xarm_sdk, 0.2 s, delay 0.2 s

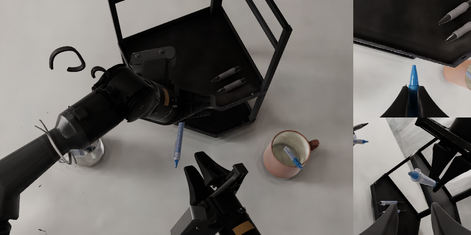R 233 -39 201, 80 57 -17, 44 -38 81, 35. L 331 -3 214, 30 -34 -89, 5 -93 37, 11. Camera 3 -32 980, 38 5 -92, 12 -99 0
right.set_servo_cartesian([232.8, -39.4, 200.5, 101.7, -33.8, 118.9])
right.set_gripper_position(302)
left.set_servo_cartesian([331.0, -3.0, 213.8, 157.6, -15.1, 9.1])
left.set_gripper_position(96)

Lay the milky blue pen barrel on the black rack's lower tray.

right.set_servo_cartesian([246.9, -47.8, 206.7, 108.1, -50.9, 101.6])
right.set_gripper_position(306)
left.set_servo_cartesian([353.1, -4.3, 229.3, 159.5, -23.5, 20.5])
left.set_gripper_position(0)
